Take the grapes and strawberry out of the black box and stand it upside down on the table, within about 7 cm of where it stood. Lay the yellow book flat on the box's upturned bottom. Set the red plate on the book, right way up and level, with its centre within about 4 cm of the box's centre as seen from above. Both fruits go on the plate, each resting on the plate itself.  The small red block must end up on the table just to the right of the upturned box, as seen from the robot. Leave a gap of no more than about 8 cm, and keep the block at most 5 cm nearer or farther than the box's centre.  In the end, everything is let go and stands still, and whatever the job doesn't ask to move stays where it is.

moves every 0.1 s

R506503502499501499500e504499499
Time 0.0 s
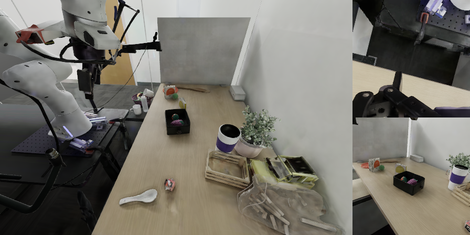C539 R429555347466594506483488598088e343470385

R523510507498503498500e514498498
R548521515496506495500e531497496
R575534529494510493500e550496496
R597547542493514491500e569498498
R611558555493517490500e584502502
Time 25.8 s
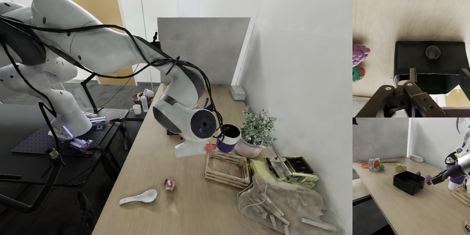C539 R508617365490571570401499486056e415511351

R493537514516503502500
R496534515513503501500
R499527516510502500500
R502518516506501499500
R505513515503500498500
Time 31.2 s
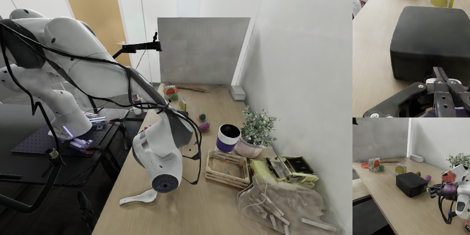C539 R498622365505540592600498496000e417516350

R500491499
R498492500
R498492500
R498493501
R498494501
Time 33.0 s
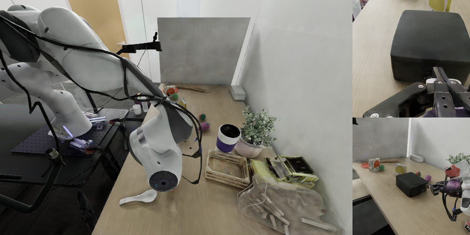C539 R499615362505543590600495497000e415511352

R500426502481484478500
R498419515475481474500
R498437540470483479514
R498457559466486484511
R497484574466491492519
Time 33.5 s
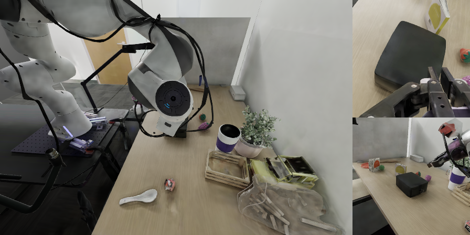C539 R504590372504568574595474519013e405491367

R497501580467495498510
R498511579468499501519
R501513576468501502510
R505512573468501502520
R508509572469501502511
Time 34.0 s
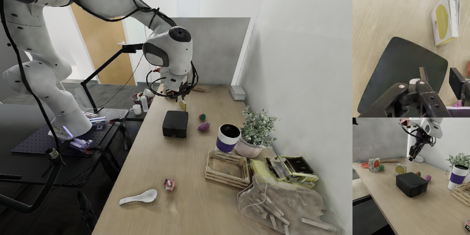C539 R506593404501592540595487528038e397482387

R511508569470502501519
R513507565471502501511
R516506555475501501515
R520506547479501500508
R521508531484501501509
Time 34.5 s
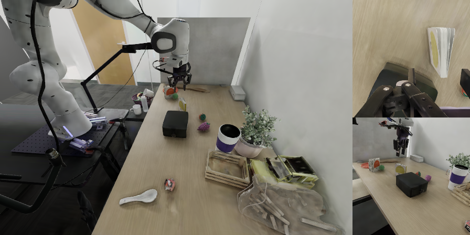C539 R507594428500599511596496529059e398482398

R519509520487500502500
R517507507491500502500
R514505500494499502500
R511504497496499502500
R509503496497498501500
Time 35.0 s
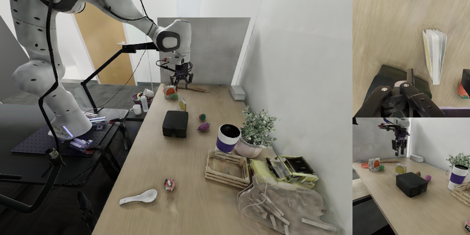C539 R510595434500600502596500527062e402486403

R508502497497498501500
R507502498497498501500
R506503499498498501500
R504503501
R502502501
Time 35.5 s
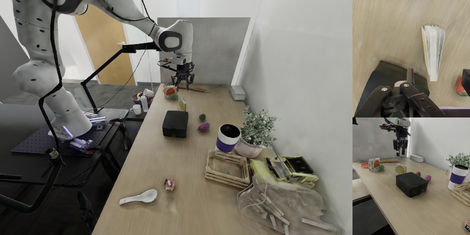C539 R512596433499600500596501528062e404487403

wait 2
R499498501
R498499501
R498499500
R498499500
hold
R498499499
R498499499
R498499499
R500510499
R501520499
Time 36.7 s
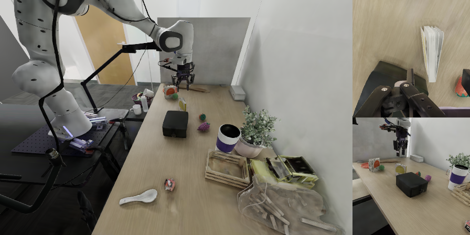C539 R512597433499600499596501529062e405488404

R503536500500501500500
R507548501
R508550501
R507546501
R506535501
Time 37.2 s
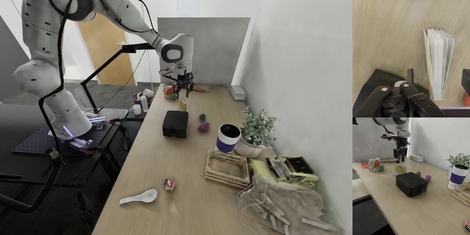C539 R512611433497600499596503529062e409492405

R505526500
R505515500
R505508500
R504505500
R504504500
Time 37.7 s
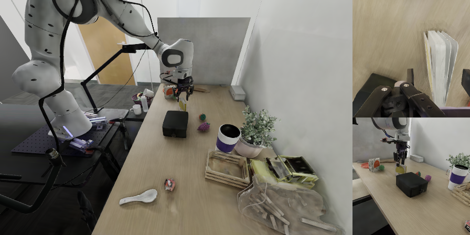C539 R513615433497600499596503529062e411494405

R504504500501501498460
R504504500501501498460
R503504500501501499460
R501504499501501499460
R501503500500501500460
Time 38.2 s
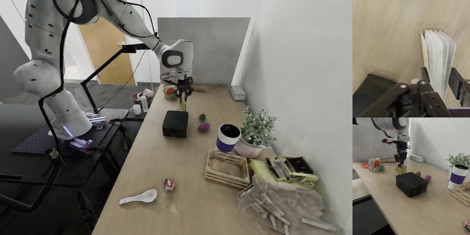C539 R514615433499600499596501529031e411494405

R500501500500501500469
R500500501500501500478
R500499501500501500486
R500499501500501500486
R500499501500501500486
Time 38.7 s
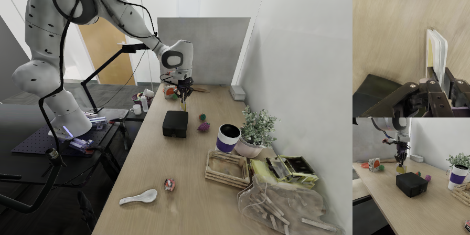C539 R514616433499600500596501528014e412495405

R499485501
R498470500
R498446498501498499490
R496425495502497498490
R491427483509490493490
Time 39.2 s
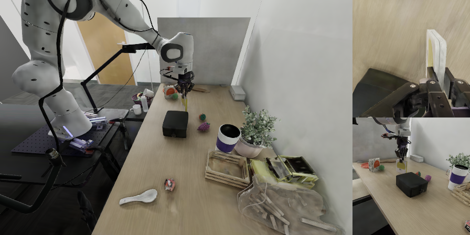C539 R515605433502600502596498528014e407491404

R486438471515482488490
R479465457520476484490
R475486453521475482490
R475497461516479485490
R476502467514480485490
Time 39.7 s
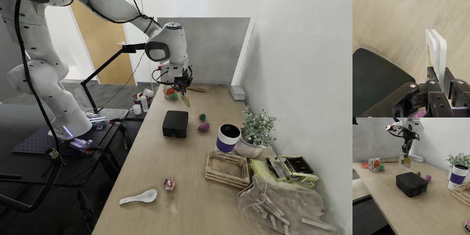C539 R513594419517594528585472545014e396481393

R481499480511483487490
R483498480513481485490
R486496483511484486490
R486497476513481484490
R488496481511484487490
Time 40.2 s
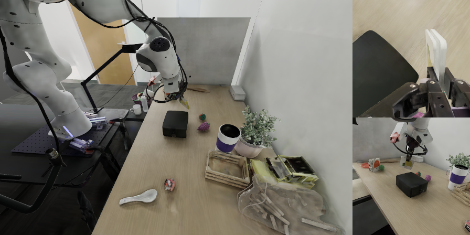C539 R509597411525585547569450553014e393479387

R485496475515480484490
R484497470520476480490
R484499464524472477490
R485503457526470475490
R489505455527470474490
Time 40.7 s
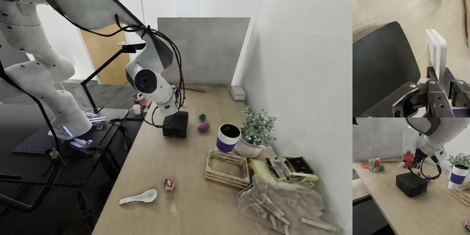C539 R501597399524566571543427553014e395481378

R495510458527473475490
R500514462527475476490
R505521473522483482490
R507525483518489488490
R507522492511492493490
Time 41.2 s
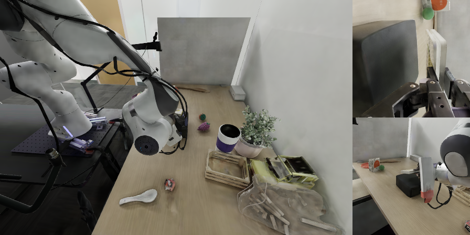C539 R497604385518536592512407534014e407496360

R506514499507494495490
R506507501504495496490
R505503501502496496490
R504499500502497497490
R503497500502497497490
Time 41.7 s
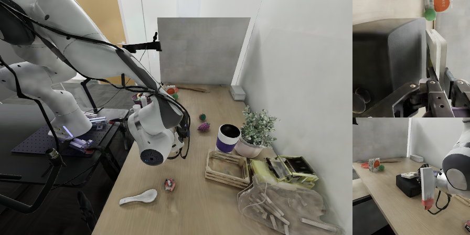C539 R498611385516531594509405530014e412503356

R502495500502497498490
R502494500501497498490
R501494501501497498514
R501494501501497498514
R500496501494497499516
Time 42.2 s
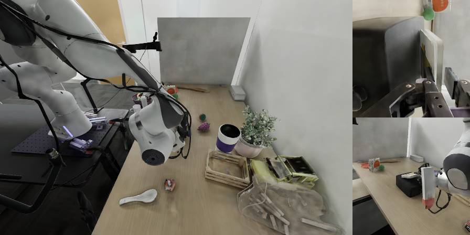C539 R499610385516531594507405530025e412503356

R499500500485498501508
R498502499477499503500
R498501500471499504500
R494497500469500506507
R490496498468501506507
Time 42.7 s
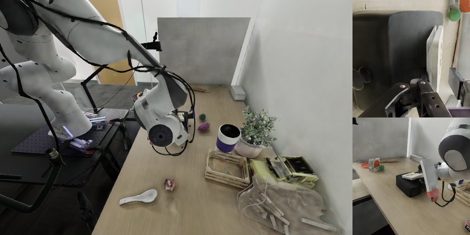C539 R502612385512554584508416553034e410497363

R487495491468502506509
R485496485468502506500
R484496480474503505505
R484495478479503503500
R485496482487503502500
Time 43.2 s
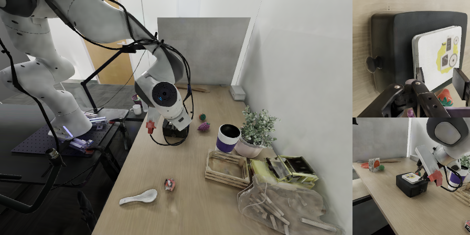C539 R501611381508576564511436576041e405489372

R487498486491503502500
R489499491495503501500
R490500495496502501500
R491500497496502501500
R492499497496502501500
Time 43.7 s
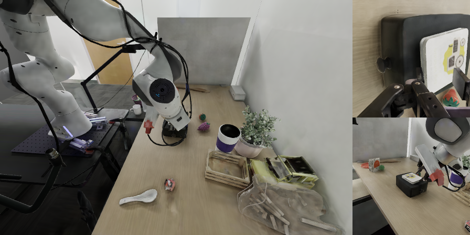C539 R499611378508580560512440579041e404488373

R493498498497502501500
R494497499
R496497499
R498499499
hold
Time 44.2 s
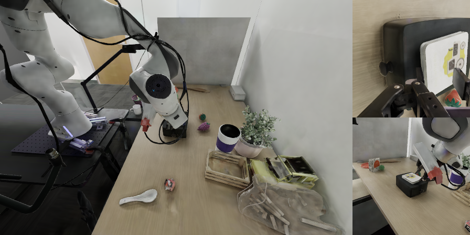C539 R497610378508581558514442580041e402486375

hold
R502502500
R502502500
R502501500
R502501500
R502501500
R502501500
R502501500
R498489500494495498500
R494477500488491497500
R485459513480483493500
R476444526475477490500
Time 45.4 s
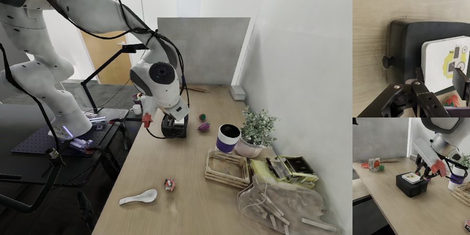C539 R497606378504588547502452588041e398483378

R466449551477475488493
R459461569481474488493
R454478579485475488491
R453490581487475489495
R454495579487476490490
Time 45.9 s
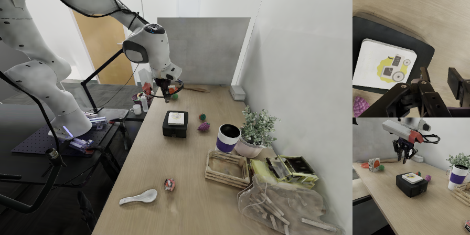C539 R487595406505596528466476591030e380473389

R457496577488476490495
R459495577488476489491
R461494576489475489500
R462493576489475489492
R463493575489476490495
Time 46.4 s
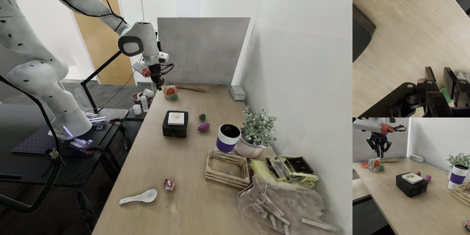C539 R474594439510598515436495577017e370471396

R467496576489474487492
R471499577488471485500
R478506576489467480493
R484512576489463477500
R493518565491465477494
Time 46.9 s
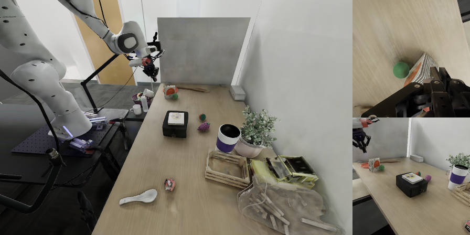C539 R465593467528596507414521547006e368471400

R496520548494473483500
R501520540496476485500
R504516532497480487500
R508514536496479485500
R509513534497481487500
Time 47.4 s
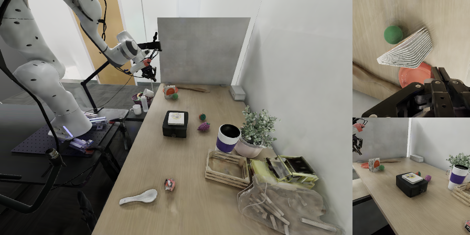C539 R463600483548587514412547511005e378474404

R510514540496478485490
R510513537497481487495
R515520547496479484500
R520528556495478482500
R530537559495484484500
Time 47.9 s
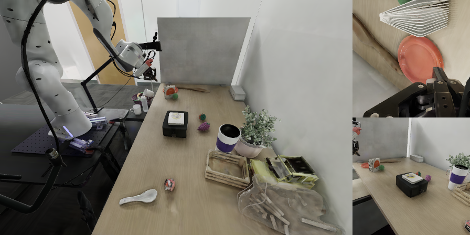C539 R465606497559577524425564484000e388480411

R537544560495491488500
R541546554496497493500
R541545549496500495500
R536537538497501496500
R531529529497500496500
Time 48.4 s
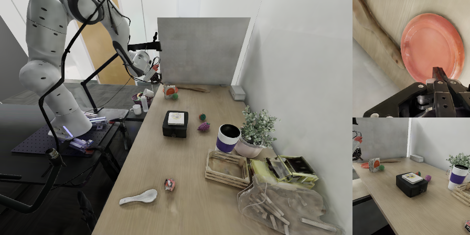C539 R475620514565573524431569478000e402493423

R523517519498500497500
R517508511498500498500
R512502505
R510499502498499498500
R508499501498499498500
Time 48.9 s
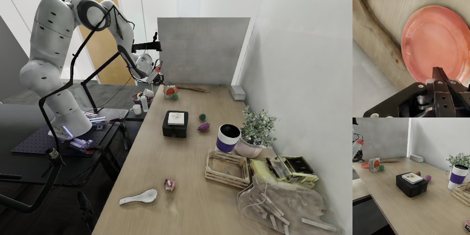C539 R478623517565572524431569478000e405498426

R507499500498500498500
R506500500
R504501500
R501502500
hold
